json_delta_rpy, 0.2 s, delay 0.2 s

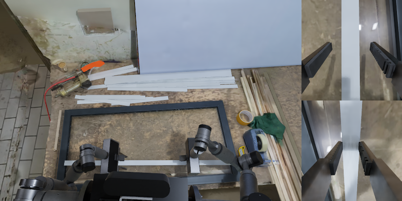R 237 -216 53, 0 2 -100, 100 6 1, 24. L 217 110 55, 2 -43 -90, -100 -5 1, 57. Camera -10 -31 1221, 46 2 -89, 5 -100 0

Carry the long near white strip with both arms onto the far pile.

{"right": {"grip": 0.00}, "left": {"position": {"x": 0.1, "y": 1.4, "z": -1.6}, "grip": 0.00}}
